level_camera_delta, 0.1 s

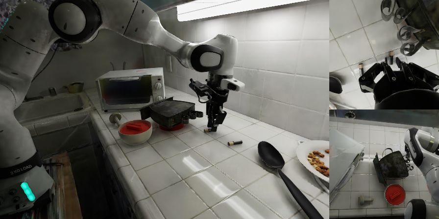R 164 360 685, -16 99 -3, -15 0 99, 36. Camera 381, -3 37 93, 100 8 0

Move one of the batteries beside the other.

R502506500501499497499
